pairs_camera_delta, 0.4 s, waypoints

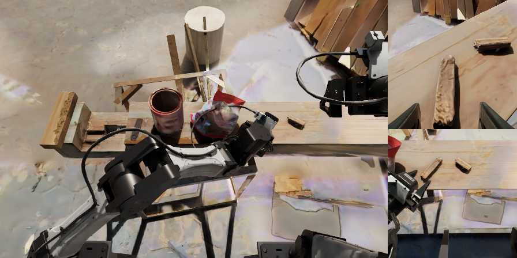R 315 -52 472, 1 5 100, 100 0 -1, 98. L 223 1 757, 57 -40 72, 78 55 -31, 50. Camera 703, -1 -50 -87

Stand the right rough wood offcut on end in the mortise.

R: position x=+0 y=+0 z=+0 grip=+1 | L: position x=+7 y=+3 z=+31 rotation rx=-0.2 ry=-0.7 rz=-0.5 grip=-2
